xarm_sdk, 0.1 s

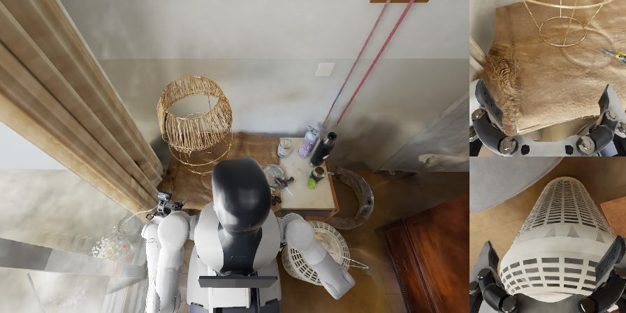R 47 -278 -98, -10 0 -100, 92 -38 -9, 126. L 247 343 150, 92 -26 -29, -27 -96 0, 126. Camera -196 -3 1348, 50 1 -86, 1 -100 -1
right.set_servo_cartesian([47.4, -278.2, -98.1, -174.7, 2.1, 67.8])
right.set_gripper_position(850)
left.set_servo_cartesian([247.4, 343.1, 149.8, 179.8, -73.0, -15.4])
left.set_gripper_position(850)

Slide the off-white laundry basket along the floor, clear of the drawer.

right.set_servo_cartesian([37.7, -267.3, -123.7, -175.2, 5.7, 72.7])
